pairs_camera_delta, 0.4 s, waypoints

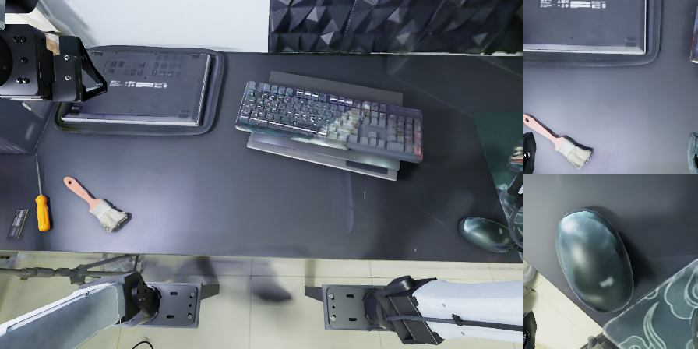R 507 98 475, -3 32 95, 65 -71 26, 98. L -263 -119 327, 3 -10 99, 100 2 -3, 98. Camera 571, 0 -39 -92

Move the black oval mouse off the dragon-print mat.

R: position x=-11 y=+33 z=+65 rotation rx=-0.9 ry=-2.0 rz=+1.7
